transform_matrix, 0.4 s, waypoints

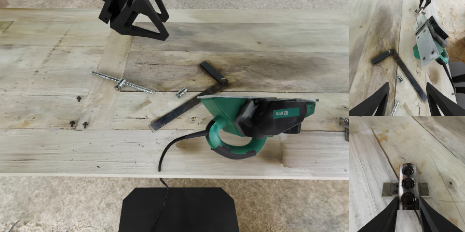R 394 -521 22, 40 68 -61, 87 -50 2, 31. L 500 45 257, 0 -75 -66, -100 -1 0, 55. Base. Camera 217 24 416, 50 0 -87, 0 -100 0
right matrix: 0.292 0.867 0.404 0.394 0.535 -0.498 0.682 -0.521 0.793 0.017 -0.609 0.022; gripper: 0.031
left matrix: 0.005 -1.000 0.003 0.500 -0.664 -0.005 -0.748 0.045 0.748 0.002 -0.664 0.257; gripper: 0.055
base: 0.000 0.000 0.000

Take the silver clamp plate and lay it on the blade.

right matrix: 0.293 0.867 0.404 0.394 0.534 -0.499 0.682 -0.521 0.793 0.016 -0.609 0.013; gripper: 0.018
left matrix: 0.003 -1.000 0.001 0.500 -0.663 -0.002 -0.748 0.045 0.748 0.002 -0.663 0.257; gripper: 0.056
base: 0.000 0.000 0.001
